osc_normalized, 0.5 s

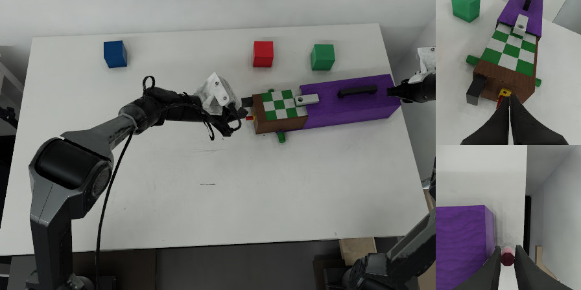R 435 -468 65, 41 1 -91, 5 -100 1, 13. L 387 -65 80, 16 -84 -52, -92 -32 24, 0. Camera 0 -1 853, 37 -1 -93, -3 -100 0

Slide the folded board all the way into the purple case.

[0.000, 0.000, 0.000, 0.000, 0.000, 0.000, 1.00, -0.012, 0.035, -0.101, 0.004, -0.005, -0.003, 1.00]
